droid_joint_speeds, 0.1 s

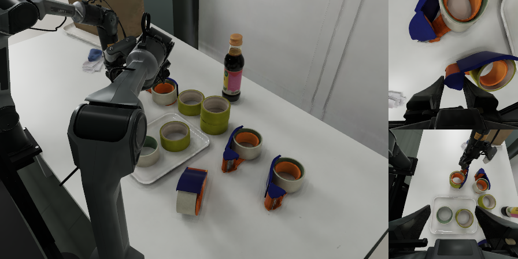R joints 40 102 -91 28 61 -64, 286 47 221, 7 55 -83, 99 4 10, 99. L joints 4 110 -76 -7 62 39, 364 300 74, 0 -6 -100, -57 -82 5, 40. Camera -74 -582 749, 48 54 -69, 75 -66 0

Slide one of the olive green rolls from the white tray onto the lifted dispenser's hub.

[0.00, 0.00, 0.00, 0.00, 0.00, 0.00, 0.00, 0.00, 0.05, 0.06, -0.01, -0.10, 0.01, 1.00]
